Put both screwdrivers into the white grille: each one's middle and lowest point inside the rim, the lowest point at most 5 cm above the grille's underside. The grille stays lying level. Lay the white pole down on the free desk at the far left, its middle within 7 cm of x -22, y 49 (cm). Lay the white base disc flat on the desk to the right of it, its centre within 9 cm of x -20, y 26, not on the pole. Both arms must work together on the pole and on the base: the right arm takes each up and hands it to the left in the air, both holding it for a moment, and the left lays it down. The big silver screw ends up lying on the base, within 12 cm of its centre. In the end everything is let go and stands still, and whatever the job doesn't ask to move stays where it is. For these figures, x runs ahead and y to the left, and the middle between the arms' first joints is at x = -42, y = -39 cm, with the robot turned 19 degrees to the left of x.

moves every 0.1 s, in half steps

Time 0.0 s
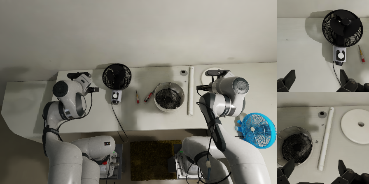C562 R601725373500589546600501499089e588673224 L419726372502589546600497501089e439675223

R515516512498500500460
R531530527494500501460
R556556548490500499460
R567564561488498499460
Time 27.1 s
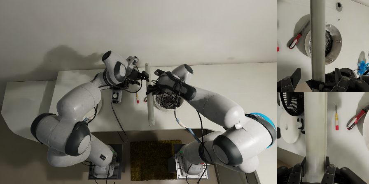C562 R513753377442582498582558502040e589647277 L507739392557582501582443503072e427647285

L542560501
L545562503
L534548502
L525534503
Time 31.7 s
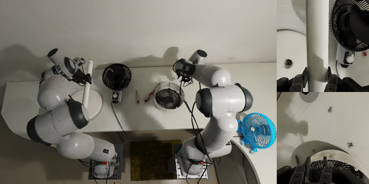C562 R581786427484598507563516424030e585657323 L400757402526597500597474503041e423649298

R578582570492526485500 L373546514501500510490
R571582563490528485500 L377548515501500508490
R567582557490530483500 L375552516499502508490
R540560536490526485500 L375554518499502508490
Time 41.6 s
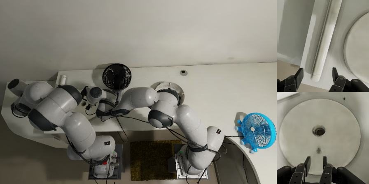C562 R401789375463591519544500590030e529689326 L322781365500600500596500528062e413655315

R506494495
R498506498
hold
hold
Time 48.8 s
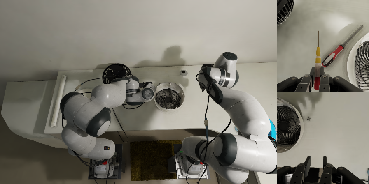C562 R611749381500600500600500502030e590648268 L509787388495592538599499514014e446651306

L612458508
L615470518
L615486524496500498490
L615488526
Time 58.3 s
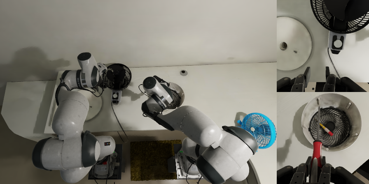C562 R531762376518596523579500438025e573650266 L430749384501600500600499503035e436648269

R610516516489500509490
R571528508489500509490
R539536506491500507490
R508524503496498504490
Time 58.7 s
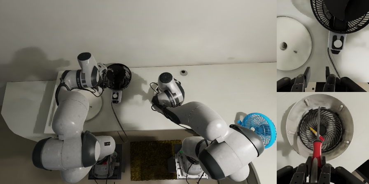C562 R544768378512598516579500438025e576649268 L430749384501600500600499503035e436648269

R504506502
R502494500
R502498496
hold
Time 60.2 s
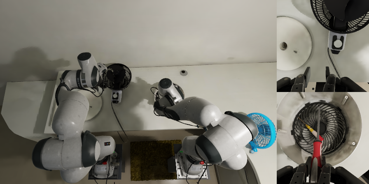C562 R545785378512598515579500439025e575648282 L430749384501600500600499503035e436648269

R497572506
R498546504
R498534502
R498516502500500500521
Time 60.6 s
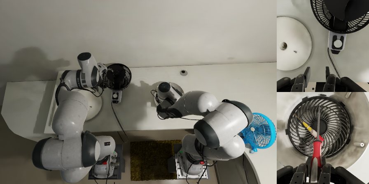C562 R545794378512598516579500439025e575648293 L430749384501600500600499503035e436648269

R496508502500500500521
R496504502500500500521
R498504502500500500513
R498478500
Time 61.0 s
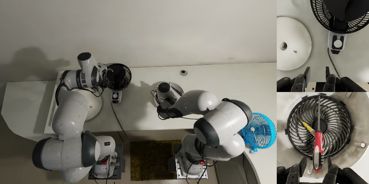C562 R545794378512598516579500439046e575648292 L430749384501600500600499503035e436648269

R498450500
R498408498
R498390496
R498388498
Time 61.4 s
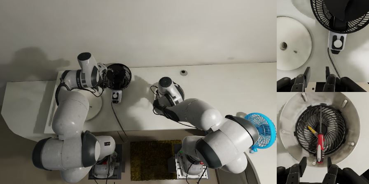C562 R544775379512598517579500439046e574648275 L430749384501600500600499503035e436648269

R500394498
R500422498
R500442498
R500478500
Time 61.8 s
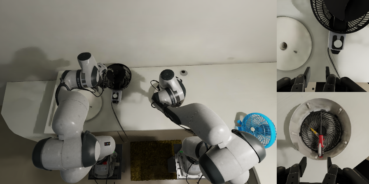C562 R544760378512598516579500439046e576650264 L430749384501600500600499503035e436648269

R500494500
hold
hold
hold
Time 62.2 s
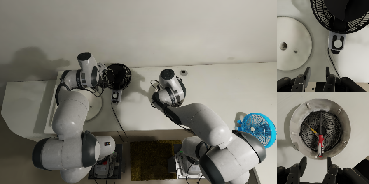C562 R544760378512598516579500439046e576650263 L430749384501600500600499503035e436648269

hold
hold
hold
hold
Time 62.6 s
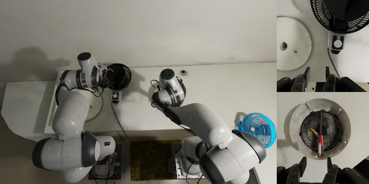C562 R544760378512598516579500439046e576650263 L430749384501600500600499503035e436648269

hold
hold
hold
hold
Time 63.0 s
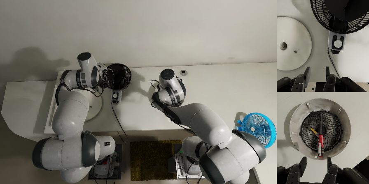C562 R544760378512598516579500439046e576650264 L430749384501600500600499503035e436648269

done
